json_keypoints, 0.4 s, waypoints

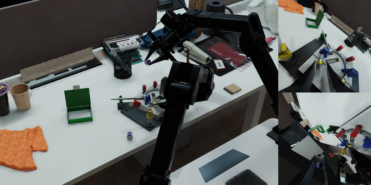R 464 -9 176, 7 84 -54, -63 -39 -68, 20. L 354 21 59, 72 54 -44, 69 -65 34, 27. Camera -506 682 918, 67 -44 -60, -56 -83 0
{"right": {"points": [455.9, -109.8, 241.0, 476.8, -1.7, 189.1, 451.9, -17.1, 162.2]}, "left": {"points": [267.7, -43.6, 111.5, 370.5, 5.8, 67.3, 338.0, 36.3, 51.3]}}

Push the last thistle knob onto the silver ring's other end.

{"right": {"points": [398.9, -73.1, 267.7, 409.7, 7.7, 178.5, 407.9, -15.8, 161.7]}, "left": {"points": [233.9, 30.6, 219.1, 321.3, 64.9, 140.8, 289.5, 98.2, 133.7]}}
